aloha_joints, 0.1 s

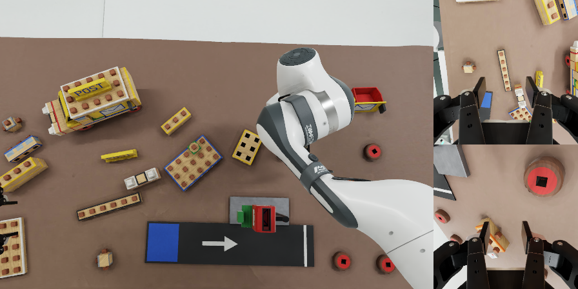R joints 11 35 9 -80 -11 82 -63, 539 -254 90, -48 -28 -83, 88 -14 -46, 43. L joints 4 -31 -6 -132 -3 101 -94, 389 409 293, -1 0 -100, 99 12 -1, 57. Camera 450 10 878, 15 -2 -99, 0 -100 2
[0.068, -0.549, -0.099, -2.299, -0.058, 1.758, -1.644, 0.65, 0.196, 0.614, 0.164, -1.400, -0.187, 1.438, -1.094, 0.49]

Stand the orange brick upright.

[0.068, -0.549, -0.099, -2.299, -0.058, 1.758, -1.644, 0.65, 0.231, 0.696, 0.112, -1.299, -0.187, 1.333, -0.894, 0.50]
